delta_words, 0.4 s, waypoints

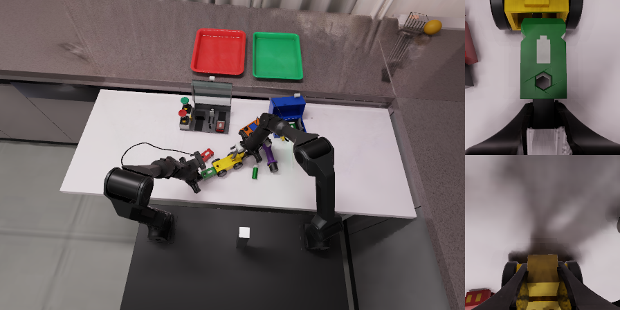R 67 962 488, -41 88 -22, 46 0 -89, 22. L -119 963 386, 37 91 20, 46 1 -89, 16. Camera 995, 2 89 46, 100 -2 0

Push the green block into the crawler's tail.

R left 3 near 1 tipaway 0 close 22 L right 13 up 3 away 11 ccw 1 close 16
